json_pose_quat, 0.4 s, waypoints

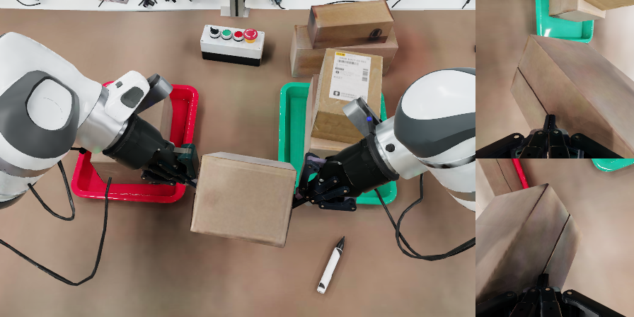R 259 -96 241, -13 71 -70, -35 -69 -63, 0. L 288 62 246, -16 -67 -72, -8 -72 69, 0. Camera -8 -3 860, 49 0 -87, 0 -100 0
{"right": {"position": [0.259, -0.096, 0.241], "rotation": [0.368, -0.910, 0.143, 0.127], "gripper": 0.000}, "left": {"position": [0.288, 0.062, 0.246], "rotation": [0.368, 0.926, -0.066, -0.060], "gripper": 0.000}}

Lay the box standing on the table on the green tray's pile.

{"right": {"position": [0.300, -0.121, 0.296], "rotation": [0.370, -0.924, 0.093, -0.010]}, "left": {"position": [0.326, 0.013, 0.298], "rotation": [0.385, 0.911, -0.125, 0.075], "gripper": 0.001}}
